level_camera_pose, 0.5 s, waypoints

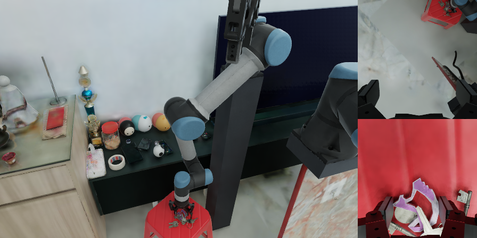R 14 1194 761, 0 100 0, 99 0 -13, 49. L 109 155 424, 0 100 -1, 42 1 91, 85. Camera 1212, 0 59 81, 100 0 0
R504798440500600500599500487049 L527539356500600499542501591085

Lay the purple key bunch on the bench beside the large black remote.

R504798440500600500599500487009
